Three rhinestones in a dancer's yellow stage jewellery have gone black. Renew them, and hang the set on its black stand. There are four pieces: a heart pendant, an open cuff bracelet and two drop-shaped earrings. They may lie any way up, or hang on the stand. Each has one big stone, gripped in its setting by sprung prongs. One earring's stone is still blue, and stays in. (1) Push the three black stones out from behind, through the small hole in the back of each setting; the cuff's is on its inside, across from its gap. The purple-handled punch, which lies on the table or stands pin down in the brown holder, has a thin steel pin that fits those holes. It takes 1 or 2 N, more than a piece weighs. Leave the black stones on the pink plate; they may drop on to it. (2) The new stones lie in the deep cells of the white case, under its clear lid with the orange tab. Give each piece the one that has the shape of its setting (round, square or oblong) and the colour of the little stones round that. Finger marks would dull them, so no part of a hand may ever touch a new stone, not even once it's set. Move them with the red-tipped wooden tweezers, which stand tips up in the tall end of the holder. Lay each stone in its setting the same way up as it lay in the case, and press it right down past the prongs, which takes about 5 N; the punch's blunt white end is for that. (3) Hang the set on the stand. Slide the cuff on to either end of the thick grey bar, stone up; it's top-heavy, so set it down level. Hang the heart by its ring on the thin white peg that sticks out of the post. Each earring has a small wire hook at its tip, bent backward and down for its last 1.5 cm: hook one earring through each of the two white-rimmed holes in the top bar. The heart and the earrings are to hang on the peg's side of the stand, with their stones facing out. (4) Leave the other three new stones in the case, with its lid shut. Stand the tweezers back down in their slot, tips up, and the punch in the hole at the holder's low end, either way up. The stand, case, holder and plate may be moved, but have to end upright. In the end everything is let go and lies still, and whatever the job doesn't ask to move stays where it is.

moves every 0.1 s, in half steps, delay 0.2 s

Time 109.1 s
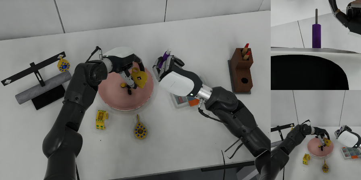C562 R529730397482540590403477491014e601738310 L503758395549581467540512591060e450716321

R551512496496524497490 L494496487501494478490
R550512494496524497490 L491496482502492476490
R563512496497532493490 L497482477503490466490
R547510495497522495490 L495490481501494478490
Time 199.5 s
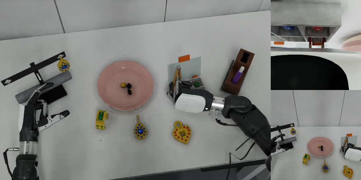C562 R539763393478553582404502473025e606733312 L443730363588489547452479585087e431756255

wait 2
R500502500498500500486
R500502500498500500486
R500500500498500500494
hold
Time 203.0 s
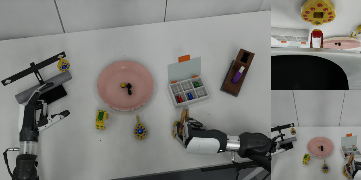C562 R540755352470554578407503463021e628730286 L443730363588489547452479585087e431756255

R503504492e497512483
R501504496
R498510498
R498512500
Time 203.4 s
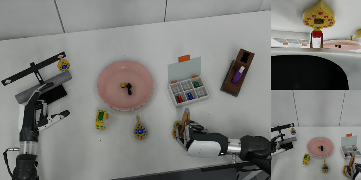C562 R541756351471554579407504463021e628731284 L443730363588489547452479585087e431756255

R500508500
hold
hold
R498496500
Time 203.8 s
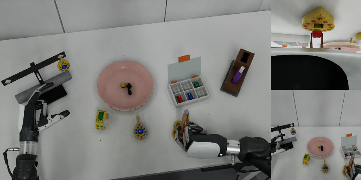C562 R541758351471555578407504463021e628732283 L443730363588489547452479585087e431756255

hold
hold
hold
hold
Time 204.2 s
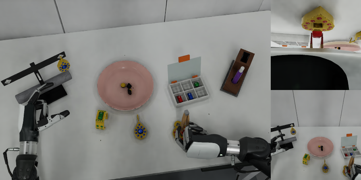C562 R541758351471554579407504463021e628732283 L443730363588489547452479585087e431756255

R500502500
R500504502500498500500
R498506502
R498506502
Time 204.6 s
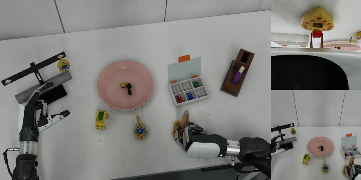C562 R541759350470554579407503463021e627732283 L443730363588489547452479585087e431756255

R500508500
R500508500
R500510502
R498510502e489516490
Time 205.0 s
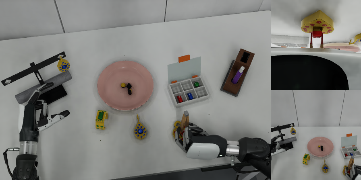C562 R541760351470554579407503462021e627733283 L443730363588489547452479585087e431756255

R498506500e489514490
hold
hold
hold
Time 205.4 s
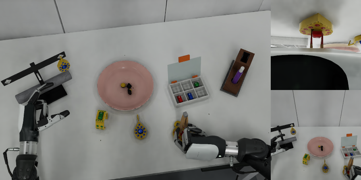C562 R541761350470553579407503462021e626735282 L443730363588489547452479585087e431756255

hold
hold
hold
hold
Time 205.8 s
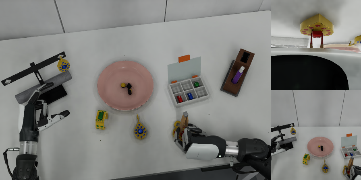C562 R541761351470554579407503462021e626735282 L443730363588489547452479585087e431756255

R502500500500500500516
R500500500500500500516
R500500500500500500506
hold
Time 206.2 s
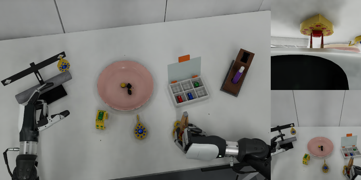C562 R541761350470554579408503462025e626735282 L443730363588489547452479585087e431756255

hold
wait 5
R500488500
R500476500
R502468502
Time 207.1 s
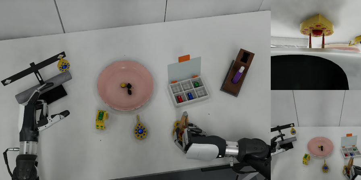C562 R540761350470554578408503462025e626735282 L443730363588489547452479585087e431756255

R503466505
R511466510493502507500
R516464515488504514500
R525468522483508518500
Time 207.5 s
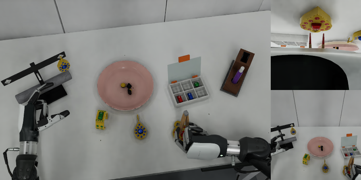C562 R541756350469556576407499462025e627733282 L443730363588489547452479585087e431756255

R530472525478508523500
R534476528476508525500
R534478530476510525500
R532478529476510525500
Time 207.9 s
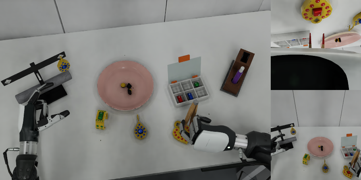C562 R546750354462562569408478469025e629731282 L443730363588489547452479585087e431756255

R532478527478508527500
R530478527478508527500
R530478529476508527500
R526478528476508527500
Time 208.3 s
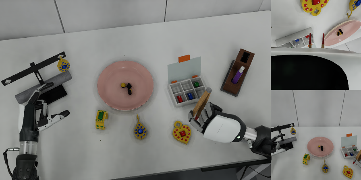C562 R552745359453565560413455480025e629731283 L443730363588489547452479585087e431756255

R526476530478508527500
R525474532478508527500
R523474532478506527500
R521476532478506527500e505484519
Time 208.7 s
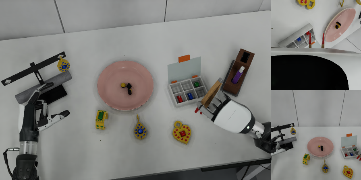C562 R557741364443565550423436495025e629730283 L443730363588489547452479585087e431756255

R521478532477508529500e507482519
R522482530478506525500
R523480532478506525500
R521480532478506527500
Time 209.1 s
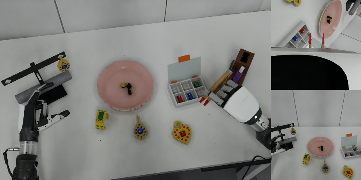C562 R561736370431559542439421511025e629729286 L443730363588489547452479585087e431756255

R521480534478506527500
R521480534477506529500e507478521
R519480531477506529500e509476522
R517482531478506525500
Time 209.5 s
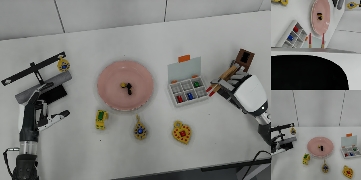C562 R565732376420549535459413528025e629728288 L443730363588489547452479585087e431756255

R519480531478506527500
R520482529478504527500
R519482531480504527500e501486516
R519480531479506529500e501486516
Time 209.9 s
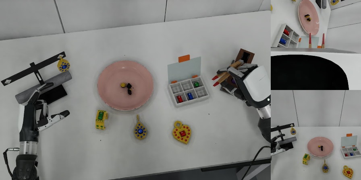C562 R570729382413538531478413544025e629726290 L443730363588489547452479585087e431756255

R517482531478504527500
R520484529478504527500
R520482529480504527500
R522482530479504529500
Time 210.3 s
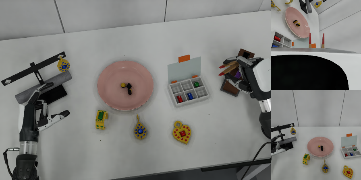C562 R574727388407523529499419559026e629725293 L443730363588489547452479585087e431756255

R521482532479504529500
R523482532481504529500
R523484532481504529500
R524486530479504529500
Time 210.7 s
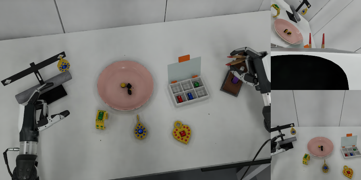C562 R579724393405507529517431571026e629725294 L443730363588489547452479585087e431756255

R524486530479504529500
R524486530479504529500e489512504
R526486530479504531500e485516506
R530486529479504533500
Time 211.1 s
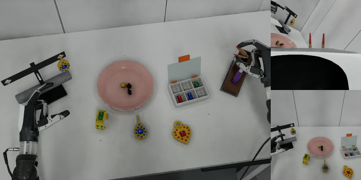C562 R584722399406491532532449579026e628725295 L443730363588489547452479585087e431756255

R530490527479504531500
R518492517489502517500
R514490516492500515500
R515492519487500520500
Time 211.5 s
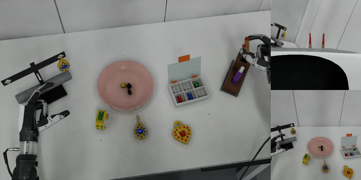C562 R590720404410477537543467584026e626726296 L443730363588489547452479585087e431756255

R517494519487502518500
R510492512494500511500e493504507
R509494509494500509500
R511496510494500511500
